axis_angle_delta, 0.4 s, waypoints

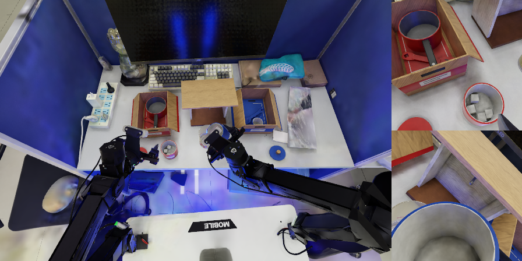R 347 -51 158, 88 26 -40, 46 -71 54, 70. L 325 225 169, 75 -30 -59, -38 -93 0, 88. Camera 36 48 833, 44 -2 -90, -7 -100 -2

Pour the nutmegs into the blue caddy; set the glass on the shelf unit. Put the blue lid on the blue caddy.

right position: -2.0 -8.2 -5.7; rotation: 0.87 0.02 -0.49 31.9; gripper: 5.6
left position: -0.1 -10.4 -3.1; rotation: -0.14 0.01 0.99 2.0; gripper: 8.9
